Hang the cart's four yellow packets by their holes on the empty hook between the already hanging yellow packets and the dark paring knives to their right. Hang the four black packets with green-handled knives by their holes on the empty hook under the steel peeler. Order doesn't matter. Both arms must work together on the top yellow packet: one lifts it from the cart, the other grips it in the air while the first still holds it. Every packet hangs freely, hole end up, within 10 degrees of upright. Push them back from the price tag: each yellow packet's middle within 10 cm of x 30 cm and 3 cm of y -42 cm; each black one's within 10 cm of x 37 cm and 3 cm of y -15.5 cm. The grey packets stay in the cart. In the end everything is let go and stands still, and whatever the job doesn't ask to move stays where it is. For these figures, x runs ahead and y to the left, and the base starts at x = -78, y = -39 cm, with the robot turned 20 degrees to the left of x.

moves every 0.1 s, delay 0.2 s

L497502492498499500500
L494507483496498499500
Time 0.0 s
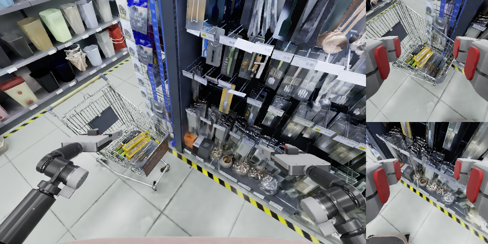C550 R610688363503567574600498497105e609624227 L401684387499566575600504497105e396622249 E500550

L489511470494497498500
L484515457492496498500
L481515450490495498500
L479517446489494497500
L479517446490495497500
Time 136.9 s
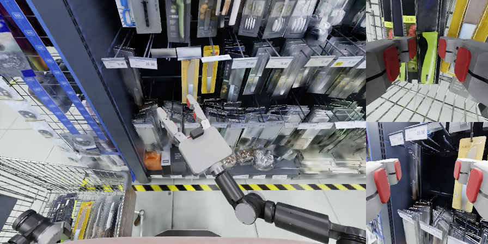C550 R489616367450482585586500551106e594619259 L350746271473596495595527516050e379619222 E500550

hold
hold
hold
hold
hold
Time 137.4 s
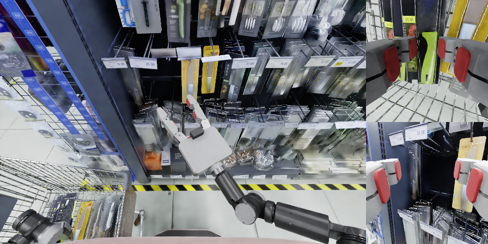C550 R489616367450482585586500551106e594619259 L350745271473596495595527516050e379619222 E500550

hold
hold
hold
hold
hold
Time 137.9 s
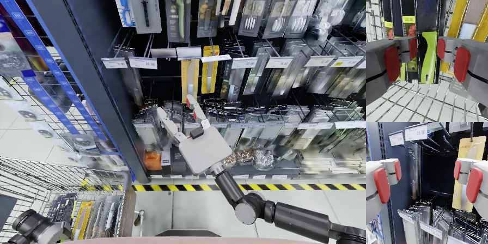C550 R489616367450482585586500551106e594619259 L350745271473596495595527516046e379619222 E500550

hold
hold
hold
hold
hold
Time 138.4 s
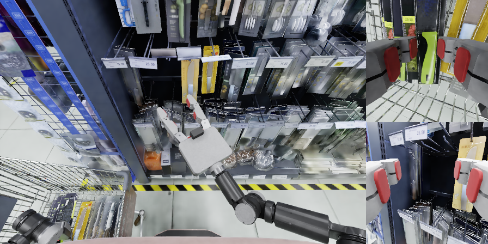C550 R489616367450482585586500551106e594619259 L350745271473596495595527516046e379619222 E500550

hold
hold
hold
hold
hold
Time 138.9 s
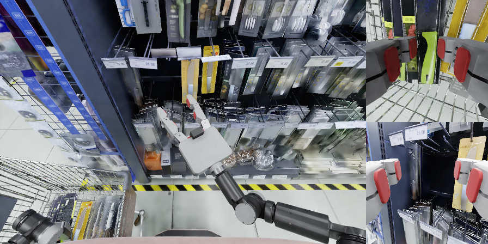C550 R489616367450482585586500551106e594619259 L350745271473596495595527516046e379619222 E500550

hold
hold
hold
hold
hold
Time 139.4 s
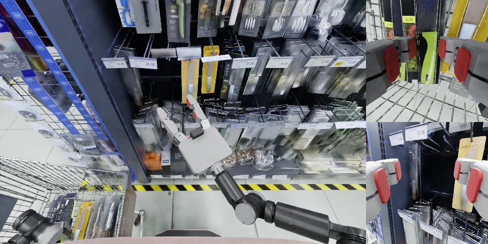C550 R489616367450482585586500551106e594619259 L350745271473596495595527516048e379619222 E500550

hold
hold
hold
hold
hold
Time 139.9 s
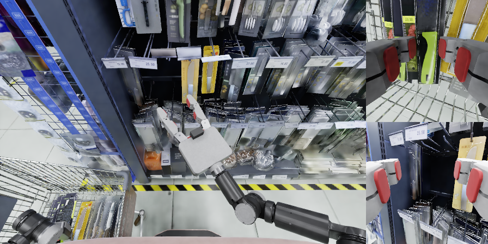C550 R489616367450482585586500551106e594619259 L350745271473596495595527516049e379619222 E500550

hold
hold
hold
hold
hold
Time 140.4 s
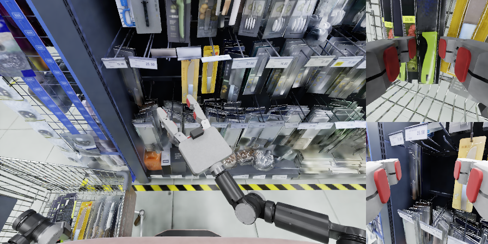C550 R489616367450482585586500551106e594619259 L350745271473596495595527516050e379619222 E500550

hold
hold
hold
hold
hold
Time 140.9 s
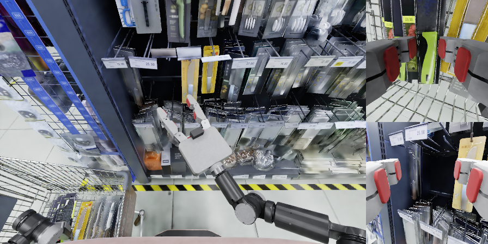C550 R489616367450482585586500551106e594619259 L350745271473596495595527516050e379619222 E500550

hold
hold
hold
L499500501500502500496
L498501501499503500500
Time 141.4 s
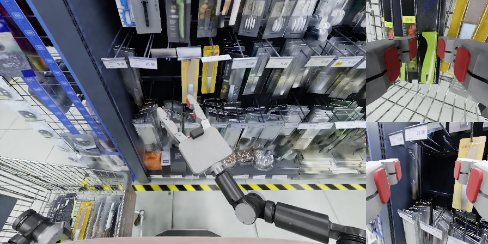C550 R489616367450482585586500551106e594619259 L350745271473596495595527516049e379619222 E500550

hold
L500500501500501500496
L500500501500501500495
L500501500500500500507
L500501500500500500490
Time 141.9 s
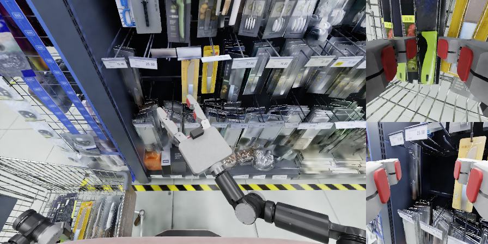C550 R489616367450482585586500551106e594619259 L350746271473596495595527515035e378619223 E500550

L500501500500500500491
hold
L500500501500500500505
L500498501
L501498500
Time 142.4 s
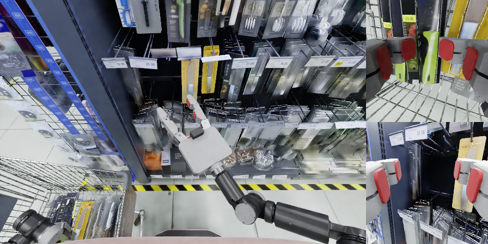C550 R489616367450482585586500551106e594619259 L349746271473596495595528514023e378619223 E500550

hold
hold
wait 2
L500498500
L500497500
L501494498
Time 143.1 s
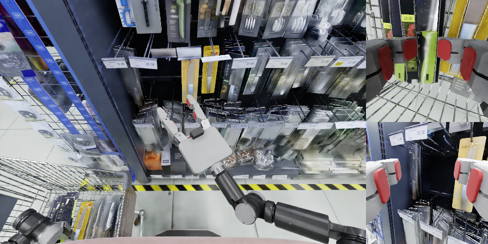C550 R489616367450482585586500551106e594619259 L350745272473596495595528514022e378619222 E500550

L502491496
L502485494
L503479494
L504476495
L504475495
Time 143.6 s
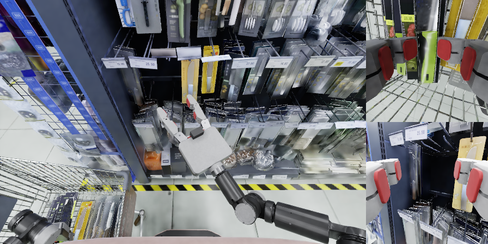C550 R489616367450482585586500551106e594619259 L351740270473596495595527514022e378618219 E500550

L502486497
L501497499
hold
hold
hold
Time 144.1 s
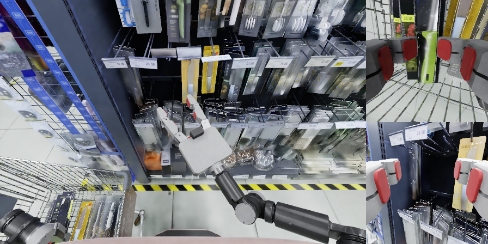C550 R489616367450482585586500551106e594619259 L353732268474596495595527514022e378617215 E500550

L501498501502497500500
L502495502503494500500
L504490503506487500500
L505486504509481501500
L506485504509479501500
L507484504510478500500
L510481508512479501500
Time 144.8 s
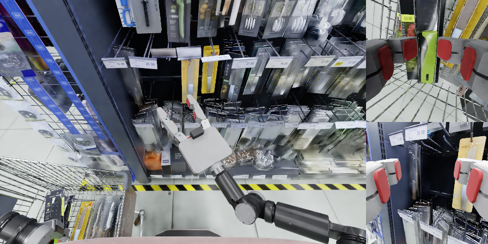C550 R489616367450482585586500551106e594619259 L354726270473596500587525542022e386618210 E500550

L513479509512480502500
L519473515515482504500
L524468521517484506500
L533463527518490508500
L537458532519495511500
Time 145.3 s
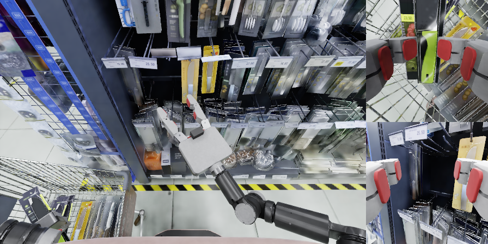C550 R489616367450482585586500551106e594619259 L360714277465593513566515574022e402618203 E500550

L540457533518500510500
L539456533517504510500
L540457533515507508500e495497489
L537455532512510508500e484504496
L537452535512513507500
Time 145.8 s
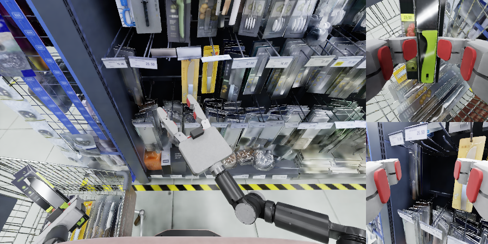C550 R489616367450482585586500551106e594619259 L379690295449575541562499579022e422611193 E500550

L535452534510514506500
L535452533509516506500
L534452532509516505500e488502497
L536457534509516505500
L540460538509516505500
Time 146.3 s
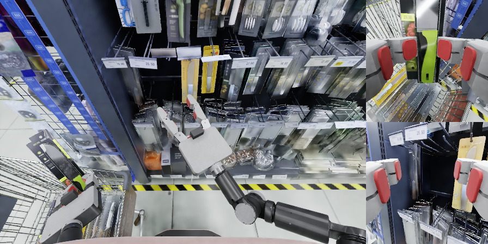C550 R490616367451482585587500550106e594619258 L400662316457556571583493556022e415613193 E500550

L543471541509516505500
L547480544509516505500e502508515
L548492546507514504500e507509521
L546503545506512503500
L547508546506512504500
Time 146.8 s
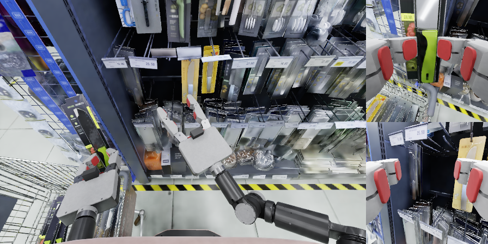C550 R489616367450482585586500551106e594619259 L424648338476540589596495528022e413617201 E500550

L547511547506511504500
L547512547506511503500
L547512547506511504500
L539508547506509503500
L534505545505507502500
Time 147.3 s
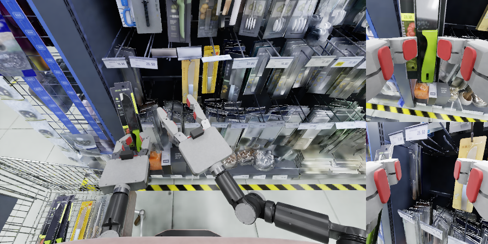C550 R489616367450482585586500551106e594619259 L448654360493530595600498508022e413623220 E500550

L523499539504504502500
L513496532504501501500
L508496522503500500500
L505496514502501501500
L502498506e497498511
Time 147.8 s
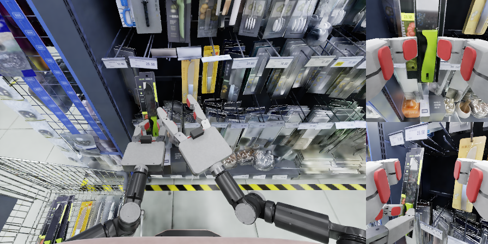C550 R489616367450482585586500551106e594619259 L462656380501522598600501499022e415622242 E500550

hold
hold
hold
hold
L500496500
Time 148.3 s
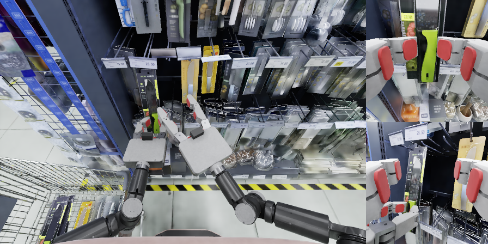C550 R489616367450482585586500551106e594619259 L463655383501521598600501499022e415621246 E500550

L500492500
L500484500
L500477500500499499500
L500480503
L500486507
L500493509e497498511
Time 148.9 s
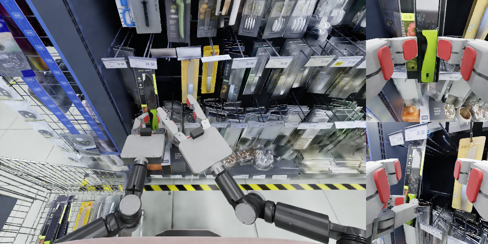C550 R489616367450482585586500551106e594619259 L462647384500520598600501500022e416622244 E500550

L500498509e495498514
L500498509
L500501508
L500501505
L500501503
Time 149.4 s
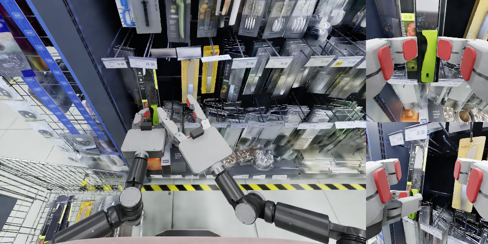C550 R489616367450482585586500551106e594619259 L463644388500520598600501500022e416621248 E500550

hold
hold
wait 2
L500501501
L500501503
L499502508
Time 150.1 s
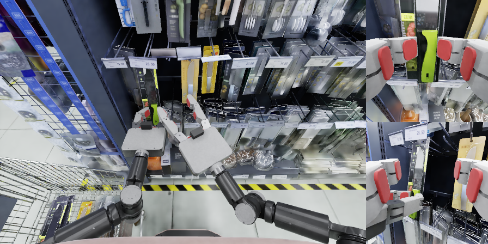C550 R489616367450482585586500551106e594619259 L463645389500520598600501500022e416620250 E500550

L498503512
L499502518
L499500523
L499500524e498489526
L499499525e498487528
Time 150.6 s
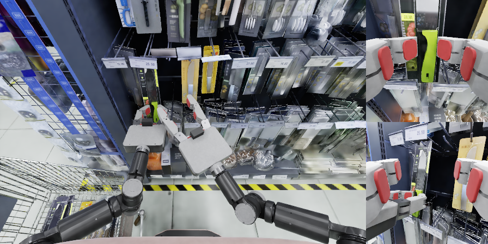C550 R489616367450482585586500551106e594619259 L462646395500520598600501499022e417618256 E500550

L500498525
L500499525
L500499523
L499498522
L499500515
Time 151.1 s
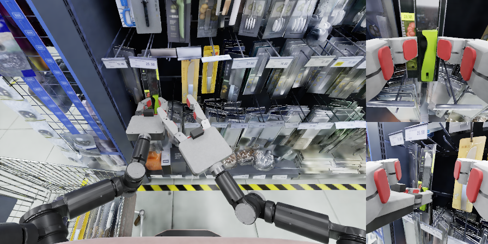C550 R489616367450482585586500551106e594619259 L462647409500521598600500500022e418611269 E500550

L500497510
L500499505
hold
hold
hold
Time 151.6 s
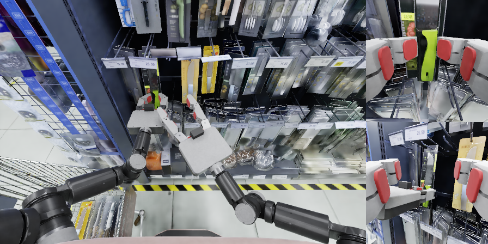C550 R489616367450482585586500551106e594619259 L461647415500521598600501500022e419605276 E500550

hold
L500499499500501500537
L500499499500500500537
L499499498500500500509
L500499495
L496500479
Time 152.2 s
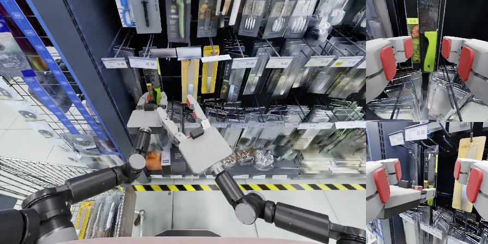C550 R489616367450482585586500551106e594619259 L462646414501520598600500499056e419606274 E500550

L494500465
L490503448499500500505
L486503436
L478506433496497499500e480524441
L472506435494495499500e485515443
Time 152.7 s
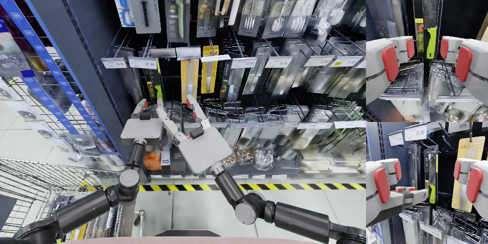C550 R490616367451482585587500550106e594619258 L460645397502520598600501498057e413618258 E500550

L466506437492494498540
L459508439489492498540
L456506441489490498526
L457508440489490499515e512493443
L457510440489490498505e514488442
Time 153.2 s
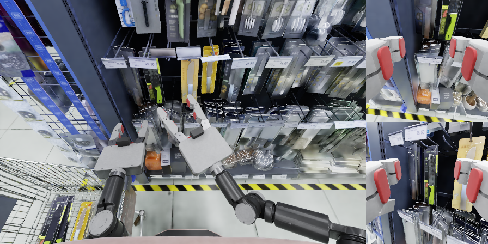C550 R490616367451482585587500550106e594619258 L441647364490533594599500510097e407624228 E500550

L456511441488490498500
L456516443488489498500
L457521445489488497500
L457529448489487498500e513481466
L457536452489485498500e516482473
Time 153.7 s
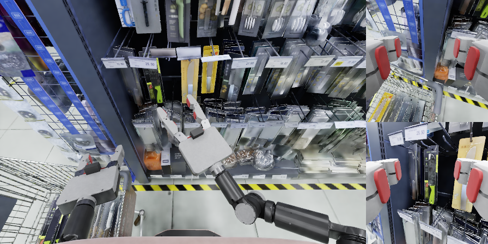C550 R490616367451482585587500550106e594619258 L414655331472554579595502532106e413618203 E500550

L457543454489484498500
L460547459489484497500
L459549464487488496500
L456550467486491495500
L456547476485499492500
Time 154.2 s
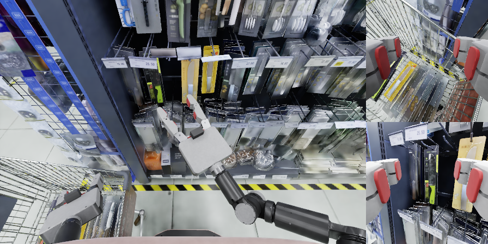C550 R489616367450482585586500551106e594619259 L395675309456569558583506555106e417613194 E500550

L457543484483508490500e453515516
L462533495485512489500e438515525
L467525504487515489500
L470520507488516489500
L470518507489515490500e444495534
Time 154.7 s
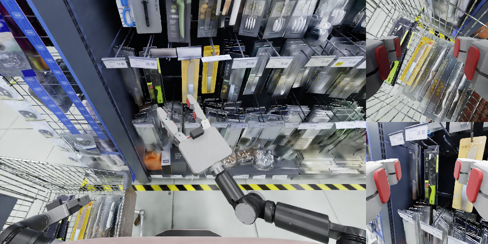C550 R489616367450482585586500551106e594619259 L373702298478592534590506542106e397618204 E500550

L476511507493511493500e466495526
L485505506497506496500
L494501504499504498500
L498498502
L500497502
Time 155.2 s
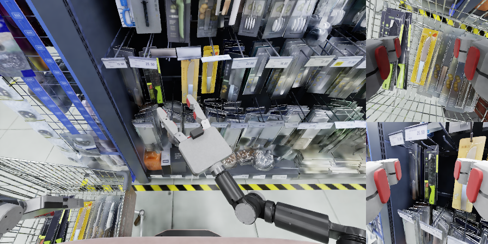C550 R490616367451482585587500550106e594619258 L364710301495597523597500524106e376617217 E500550

L500497502
L500498502
hold
hold
hold
